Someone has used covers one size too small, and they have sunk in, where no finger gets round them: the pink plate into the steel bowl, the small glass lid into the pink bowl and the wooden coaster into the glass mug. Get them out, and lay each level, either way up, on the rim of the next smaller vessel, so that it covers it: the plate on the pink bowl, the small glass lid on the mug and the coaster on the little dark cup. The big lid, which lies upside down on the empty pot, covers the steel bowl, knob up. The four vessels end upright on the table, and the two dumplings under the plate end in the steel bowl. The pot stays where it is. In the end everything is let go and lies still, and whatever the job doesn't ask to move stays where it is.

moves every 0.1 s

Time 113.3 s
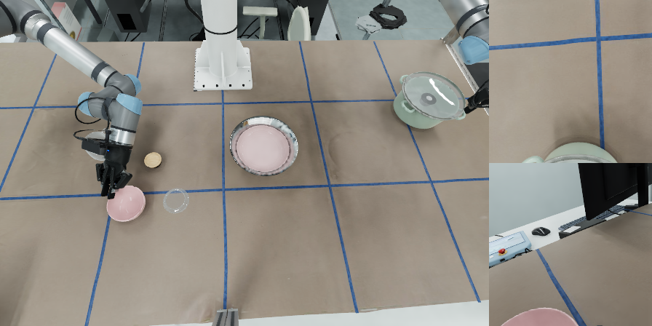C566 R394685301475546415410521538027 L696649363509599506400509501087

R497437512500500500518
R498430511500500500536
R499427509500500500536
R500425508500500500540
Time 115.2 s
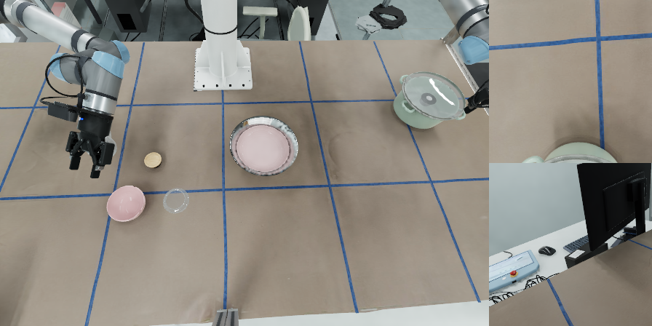C566 R394653305475546415410521538080 L696649363509599506400509501087

R509523496510497505500
R515535494517495508500
R522547492524492511500
R528557492530489513500
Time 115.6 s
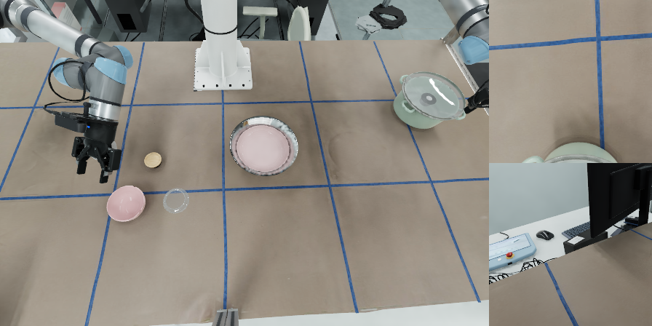C566 R397660303475555420407511536080 L696649363509599506400509501087

R535562493535486514500
R542564495539483513500
R549562498542480512500
R555556501544477509500
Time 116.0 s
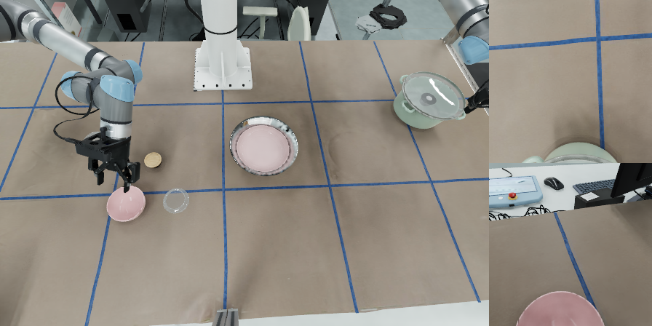C566 R406676302477575438403490524080 L696649363509599506400509501087

R560547504545475506500
R564536507544473503500
R566524509543473500500
R567512511540473497500
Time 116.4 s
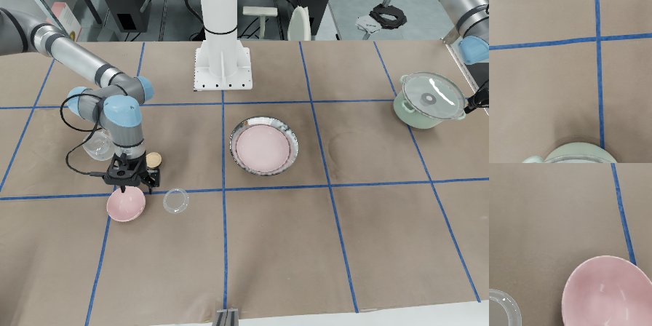C566 R421686304484592465402482497080 L696649363509599506400509501087

R566502511536474494500
R562494511531476492500
R555488509526479491500
R546486507521483491500
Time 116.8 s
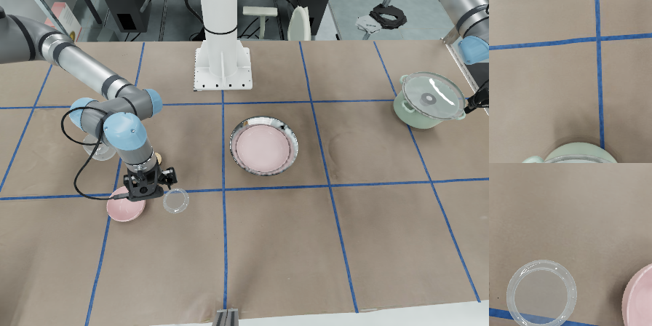C566 R435686306494599489404492474080 L696649363509599506400509501087

R534487505515488493500
R523490503510492495500
R514494502506496497500
R507496501503498499500
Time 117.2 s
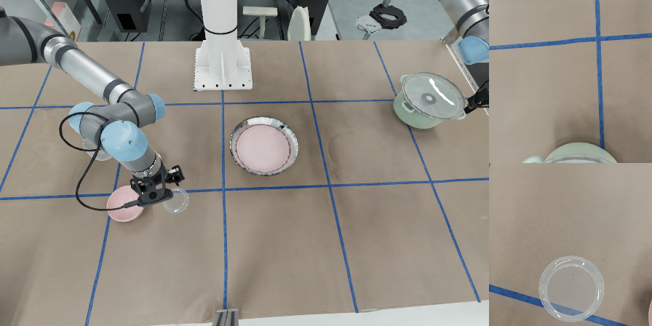C566 R442684307500600499406499466080 L696649363509599506400509501087

R504498500
R502498500
R501499499
hold
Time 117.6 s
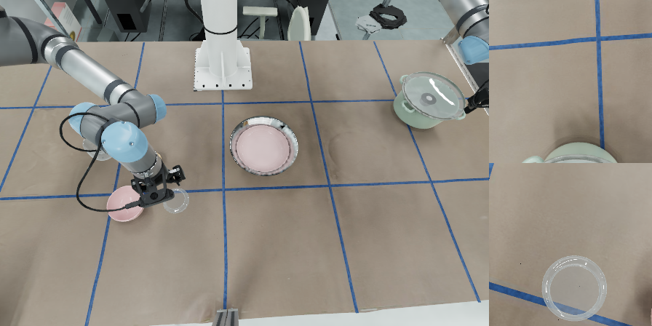C566 R442684307500600500406500465080 L696649363509599506400509501087

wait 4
R503510496
R509533487
R515554480
R516560480
